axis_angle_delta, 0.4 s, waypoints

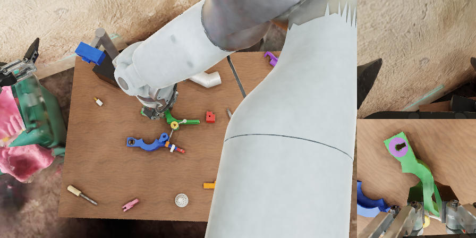R 388 -68 123, 0 0 -100, 74 -67 0, 14. L 481 209 383, 95 -15 -28, -15 -99 -1, 101. Camera 147 -199 967, 26 11 -96, 3 -99 -11

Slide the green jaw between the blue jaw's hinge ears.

right position: -1.1 0.9 -0.1; rotation: 0.04 -0.02 1.00 5.6; gripper: 0.0
left position: 0.0 0.0 0.0
